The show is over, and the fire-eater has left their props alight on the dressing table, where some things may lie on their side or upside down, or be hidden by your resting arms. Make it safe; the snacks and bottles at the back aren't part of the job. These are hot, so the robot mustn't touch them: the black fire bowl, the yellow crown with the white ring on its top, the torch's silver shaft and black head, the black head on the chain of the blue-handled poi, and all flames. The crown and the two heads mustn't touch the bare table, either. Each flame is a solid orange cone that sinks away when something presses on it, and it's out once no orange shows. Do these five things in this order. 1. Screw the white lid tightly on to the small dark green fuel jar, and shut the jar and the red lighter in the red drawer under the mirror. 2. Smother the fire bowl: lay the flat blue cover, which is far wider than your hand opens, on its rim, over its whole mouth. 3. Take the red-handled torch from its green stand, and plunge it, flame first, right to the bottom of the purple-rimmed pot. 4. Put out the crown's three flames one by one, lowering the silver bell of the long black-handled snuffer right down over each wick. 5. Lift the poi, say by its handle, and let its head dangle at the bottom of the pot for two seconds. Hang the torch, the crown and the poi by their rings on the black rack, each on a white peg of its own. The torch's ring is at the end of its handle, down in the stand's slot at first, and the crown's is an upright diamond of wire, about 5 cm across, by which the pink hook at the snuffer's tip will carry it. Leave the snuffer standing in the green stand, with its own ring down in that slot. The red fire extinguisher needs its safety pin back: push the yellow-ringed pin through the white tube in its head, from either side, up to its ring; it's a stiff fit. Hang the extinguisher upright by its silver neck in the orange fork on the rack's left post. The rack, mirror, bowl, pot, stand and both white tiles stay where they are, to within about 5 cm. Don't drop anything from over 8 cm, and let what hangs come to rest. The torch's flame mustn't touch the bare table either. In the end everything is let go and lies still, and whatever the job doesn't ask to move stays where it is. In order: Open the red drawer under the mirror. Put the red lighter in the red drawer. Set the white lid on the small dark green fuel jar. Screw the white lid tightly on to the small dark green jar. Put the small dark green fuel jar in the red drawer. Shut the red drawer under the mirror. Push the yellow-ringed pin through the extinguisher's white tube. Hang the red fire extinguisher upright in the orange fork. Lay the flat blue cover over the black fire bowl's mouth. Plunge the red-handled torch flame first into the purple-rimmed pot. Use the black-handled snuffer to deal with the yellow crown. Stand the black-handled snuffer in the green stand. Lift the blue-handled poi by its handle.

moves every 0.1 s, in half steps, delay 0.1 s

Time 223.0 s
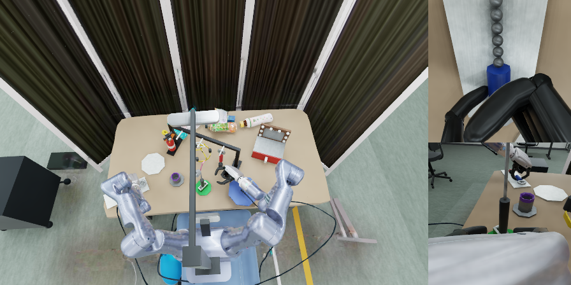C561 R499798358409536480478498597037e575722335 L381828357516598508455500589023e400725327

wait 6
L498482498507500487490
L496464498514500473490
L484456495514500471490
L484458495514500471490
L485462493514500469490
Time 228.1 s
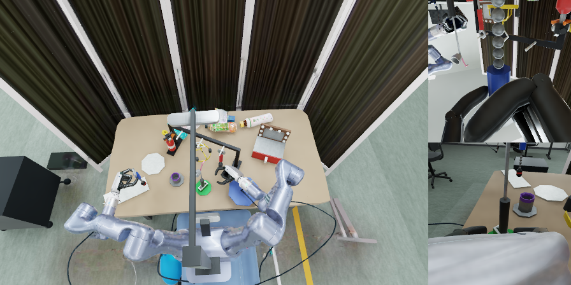C561 R499798358409536480478498597037e575722335 L396784358589483542457500590023e374724296

L557486516e512494531
L559488515
L557490512
L557488514
L559488515500502498490
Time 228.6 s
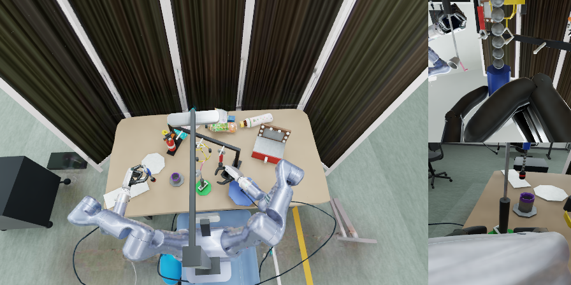C561 R499798358409536480478498597037e575722335 L410781362589483542457499590023e376723302

L559488515
L559488515
L559488515
L557488512502502498490
L555490512
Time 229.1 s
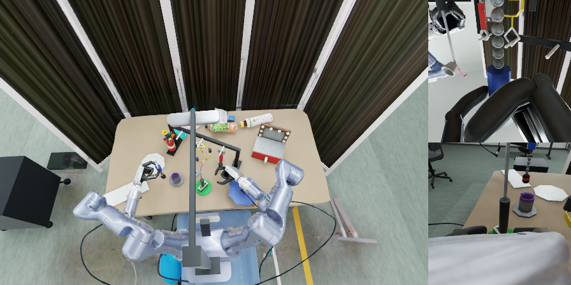C561 R499798358409536480478498597037e575722335 L425779365590483541458498591023e379723307

L549494512e522512530
L543496509e522510528
L530498506
L524500504
L522504504
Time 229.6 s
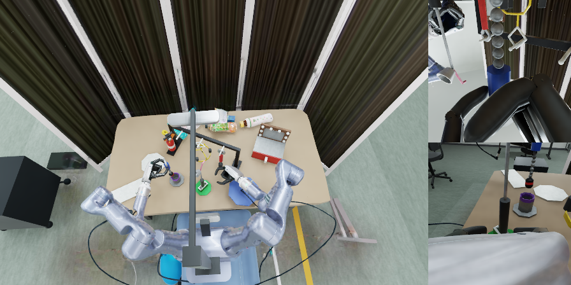C561 R499798358409536480478498597037e575722335 L435778368590483540459497591023e384726313

L522504504
L516502503
L508506501
L504512498
L502514498
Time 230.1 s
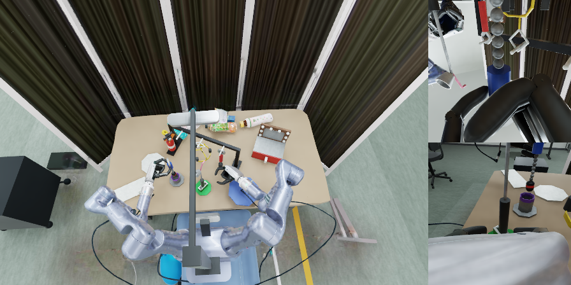C561 R499798358409536480478498597037e575722335 L438779369590483540459497591023e385729314

L504514498
L504508498
L502504498
hold
hold
